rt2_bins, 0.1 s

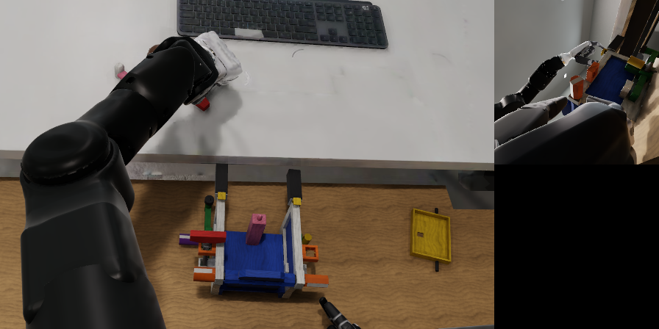R 304 -41 -43, 73 49 47, 55 0 -84, 23, tips -22 92 166, -23 137 174, -27 102 120, -46 104 116, -64 103 111. L 627 150 44, 22 16 -96, 77 -63 7, 43, tips -6 85 166, -5 146 176, 7 99 121, 26 105 118, 44 109 116. Camera 8 192 713, 57 -13 -81, -2 -99 14

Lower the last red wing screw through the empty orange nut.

0 128 128 128 128 128 128 179 128 128 128 128 128 128 128 128 128 128 128 128 128 128 128 130 129 125 128 128 128 143 128 128 128 128 128 128 128 128 128 128 128 128 128 128 128
